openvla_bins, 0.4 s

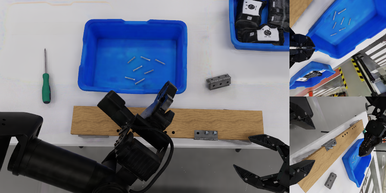R 253 146 743, -66 -24 71, 54 -81 22, 80. L 66 -25 766, 33 -59 74, 55 -51 -66, 3. Camera 854, -5 -30 -95

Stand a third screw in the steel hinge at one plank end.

128 128 128 128 128 128 195 138 149 113 178 127 161 0
